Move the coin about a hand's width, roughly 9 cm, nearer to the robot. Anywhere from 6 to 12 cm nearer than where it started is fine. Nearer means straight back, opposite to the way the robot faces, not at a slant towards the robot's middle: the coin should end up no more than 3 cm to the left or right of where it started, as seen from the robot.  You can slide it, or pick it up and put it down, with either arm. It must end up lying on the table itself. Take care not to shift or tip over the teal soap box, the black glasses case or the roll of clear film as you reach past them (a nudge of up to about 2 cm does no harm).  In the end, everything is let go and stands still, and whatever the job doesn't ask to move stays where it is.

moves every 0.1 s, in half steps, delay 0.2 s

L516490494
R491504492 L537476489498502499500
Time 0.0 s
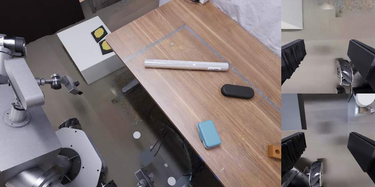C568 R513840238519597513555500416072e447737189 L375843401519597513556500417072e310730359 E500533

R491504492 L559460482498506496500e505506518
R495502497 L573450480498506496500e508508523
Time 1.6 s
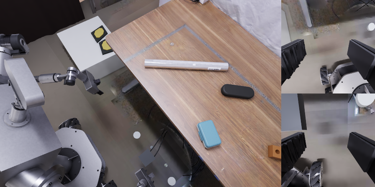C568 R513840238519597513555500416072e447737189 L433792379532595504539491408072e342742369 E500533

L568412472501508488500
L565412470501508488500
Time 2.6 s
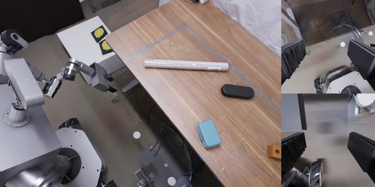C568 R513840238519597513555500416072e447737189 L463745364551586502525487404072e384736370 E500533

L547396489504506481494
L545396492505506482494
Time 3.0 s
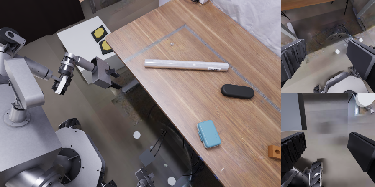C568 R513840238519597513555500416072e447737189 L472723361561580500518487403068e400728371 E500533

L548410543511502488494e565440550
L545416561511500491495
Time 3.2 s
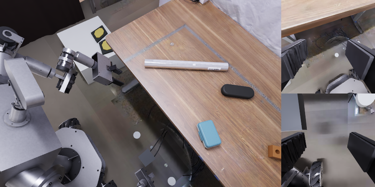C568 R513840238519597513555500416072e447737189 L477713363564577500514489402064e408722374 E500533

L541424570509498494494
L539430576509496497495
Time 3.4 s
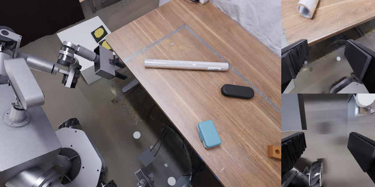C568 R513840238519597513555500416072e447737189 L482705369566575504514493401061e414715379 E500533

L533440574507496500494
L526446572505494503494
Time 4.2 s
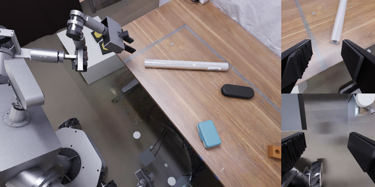C568 R513840238519597513555500416072e447737189 L491688391564576511517500402050e424698391 E500533

B505499500
B510497500
B514496500
B517495500
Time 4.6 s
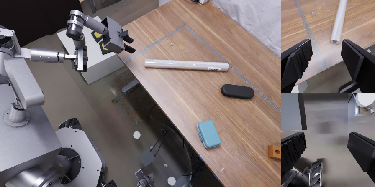C568 R514840238519597513555500416072e448737189 L491688391564576511517500401050e425698392 E500533

B517494500
B517494500
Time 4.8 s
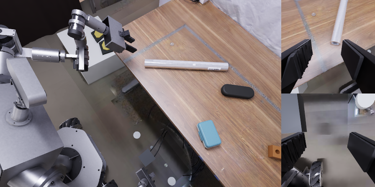C568 R516840239519597513555500416072e449737190 L493688392564576511517500401050e426698392 E500533

B517494500
B518494500
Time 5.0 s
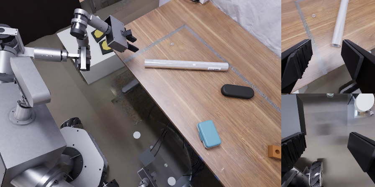C568 R518840240519597513555500416072e452737190 L495688392564576511517500401050e429698393 E500533

B518494500
B518494500
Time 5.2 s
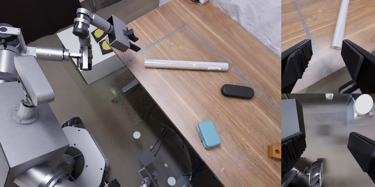C568 R520840241519597513555500416072e454737191 L498688393564576511517500401050e431698394 E500533

B518494500
B517494500
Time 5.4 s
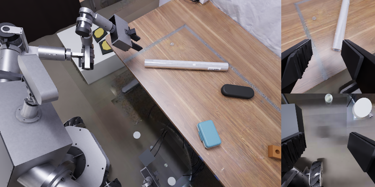C568 R523840241519597513555500416072e456737192 L500688394564576511517500401050e433698395 E500533

B517494500
B517494500
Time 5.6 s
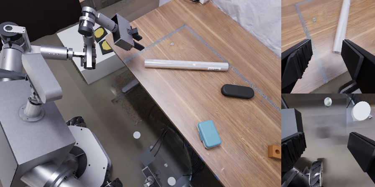C568 R525840242519597513555500416072e459737193 L502688395564576511517500401050e436698395 E500533

B518494500
B513495500
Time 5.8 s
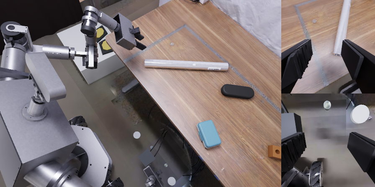C568 R527840243519597513555500416072e461737194 L505688396564576511517500401050e438698396 E500533

B509497500
hold
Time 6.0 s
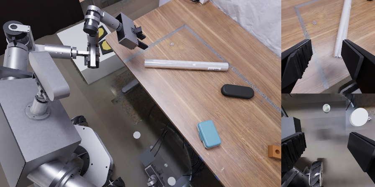C568 R529840244519597513555500416072e463737194 L507688396564576511517500401050e440698397 E500533

hold
hold
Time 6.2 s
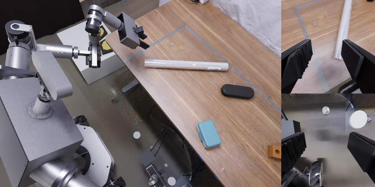C568 R530840244519597513555500416072e464737195 L508688397564576511517500401050e441698397 E500533

hold
L510504507
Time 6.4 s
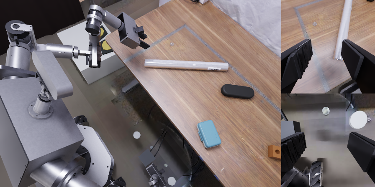C568 R530840244519597513555500416072e464737195 L508688397564576511517500401050e441698398 E500533

L519508511
L522512513
L521512515
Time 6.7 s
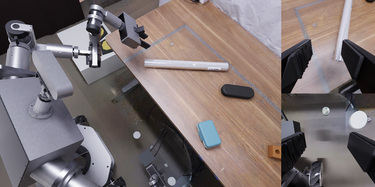C568 R530840244519597513555500416072e464737195 L510688398565575512517500402050e441698398 E500533

L515508510
L515510510
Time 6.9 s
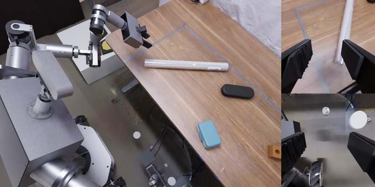C568 R530840244519597513555500416072e464737195 L512690399565576512517500402050e440699399 E500533

L519512511
L520514514
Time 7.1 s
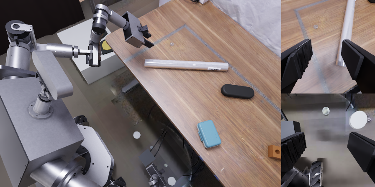C568 R530840244519597513555500416072e464737195 L515691400565575512517500402050e440699400 E500533

L520514514
L520514514
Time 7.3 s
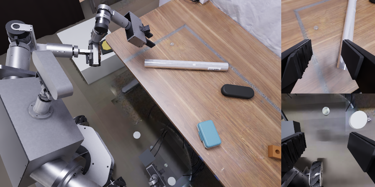C568 R530840244519597513555500416072e464737195 L516692402565575512517500402050e440699400 E500533

L521514512
L522514513
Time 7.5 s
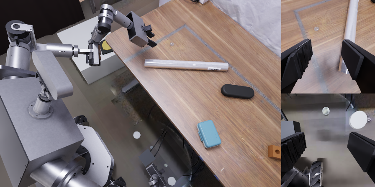C568 R530840244519597513555500416072e464737195 L518693403565575512517500402050e440699401 E500533

L515510510
L513510509
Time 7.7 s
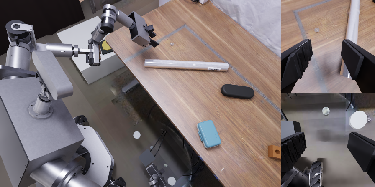C568 R530840244519597513555500416072e464737195 L521694404565575512517500402050e439699401 E500533

L516514511
L520516514
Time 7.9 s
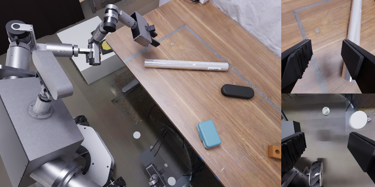C568 R530840244519597513555500416072e464737195 L523695405565575512517500402050e439699402 E500533

L520516514
L520516514
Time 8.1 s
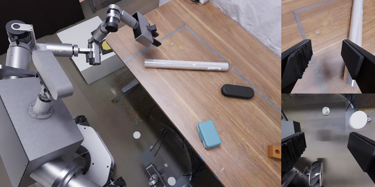C568 R530840244519597513555500416072e464737195 L525696407565575512517500402050e439699402 E500533

L521516512
L521514512
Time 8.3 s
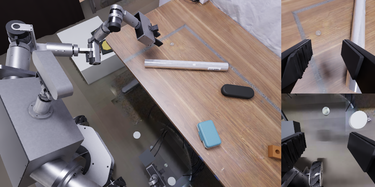C568 R530840244519597513555500416072e464737195 L527698408565575512517500402050e439700403 E500533

L511510508
L511512508499498502500
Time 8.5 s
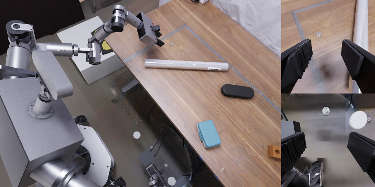C568 R530840244519597513555500416072e464737195 L529700409564576512517500402050e439700403 E500533

L518514510
L520516514
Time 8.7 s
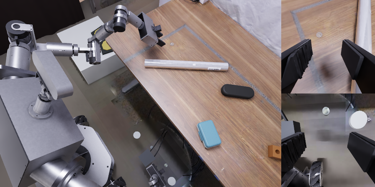C568 R530840244519597513555500416072e464737195 L530701410564576512518500402050e439699403 E500533

L520516514
L518516513
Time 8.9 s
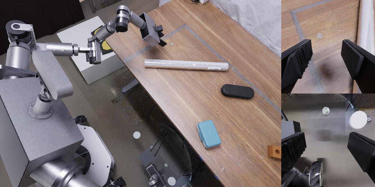C568 R530840244519597513555500416072e464737195 L532702411564576512518500402050e439699404 E500533

L519516511
L519516511
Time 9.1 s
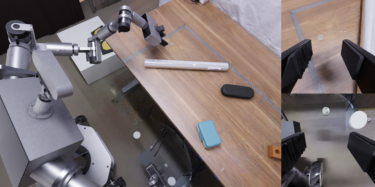C568 R530840244519597513555500416072e464737195 L534704413564576512518500402050e439699404 E500533

L513512509
L511512508
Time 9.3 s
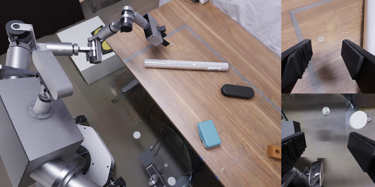C568 R530840244519597513555500416072e464737195 L537706414564576512518500402050e439699404 E500533

L516514511
L518516513
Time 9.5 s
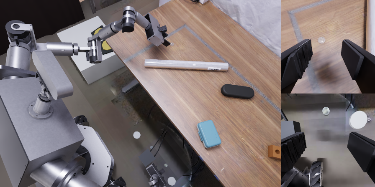C568 R530840244519597513555500416072e464737195 L538707415564576512518500402050e439698405 E500533

L518516510
L514514508
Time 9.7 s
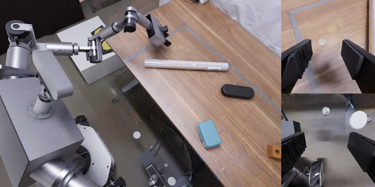C568 R530840244519597513555500416072e464737195 L540709416564576512518500402050e439698405 E500533

L511512508
L507508505
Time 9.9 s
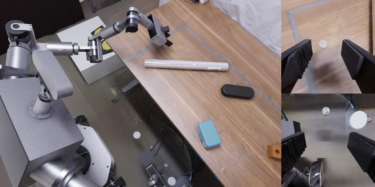C568 R530840244519597513555500416072e464737195 L542710417564576512518500402050e439698405 E500533

L507508505
L508508506
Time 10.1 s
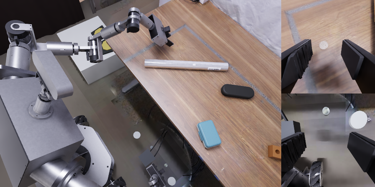C568 R530840244519597513555500416072e464737195 L542711417564576512518500402050e439698405 E500533

L508510506
L508508506
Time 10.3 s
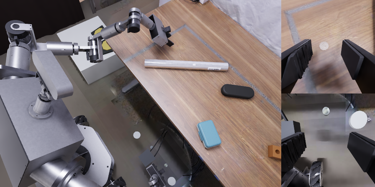C568 R530840244519597513555500416072e464737195 L543712418564576512518500402050e439698405 E500533

L507508505
L506508502
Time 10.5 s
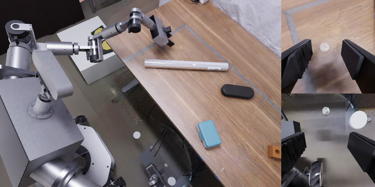C568 R530840244519597513555500416072e464737195 L544713419564576512518500402050e439697405 E500533

L506508502
L505506503
